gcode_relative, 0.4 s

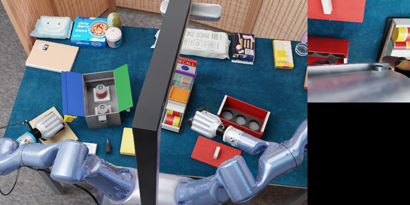R 318 -149 155, 42 -6 -91, 15 99 0, 77, tips -23 58 137, -29 153 136, -29 83 76, -47 87 73, -63 88 64. L 262 469 10, 9 9 -99, 73 -68 0, 24, tips 32 86 132, 38 130 131, 36 85 76, 53 87 71, 71 91 66. Camera -339 -48 1463, 48 7 -87, 15 -99 0

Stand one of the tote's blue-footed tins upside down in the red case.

T1 G91 G1 X0.0 Y0.0 Z0.0 A0.0 B0.0 C0.0 S81.9
T2 G91 G1 X0.1 Y-0.2 Z23.0 A0.0 B0.0 C0.0 S31.1
